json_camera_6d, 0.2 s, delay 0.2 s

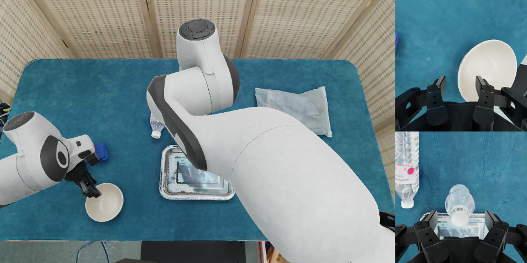R 5 -68 766, 2 38 92, 100 -1 -2, 72. L -334 180 798, 19 62 76, 54 58 -61, 46. Camera 867, 0 -36 -93
{"right": {"position": [0.005, -0.068, 0.766], "rotation": [-0.003, -0.924, 0.382, 1.000, -0.010, -0.016], "gripper": 0.072}, "left": {"position": [-0.334, 0.180, 0.798], "rotation": [0.819, -0.527, 0.229, 0.542, 0.577, -0.611], "gripper": 0.046}}

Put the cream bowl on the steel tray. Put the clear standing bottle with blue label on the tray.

{"right": {"position": [0.003, -0.063, 0.773], "rotation": [-0.003, -0.930, 0.367, 1.000, -0.004, -0.001], "gripper": 0.068}, "left": {"position": [-0.330, 0.182, 0.806], "rotation": [0.821, -0.530, 0.213, 0.539, 0.595, -0.596], "gripper": 0.042}}
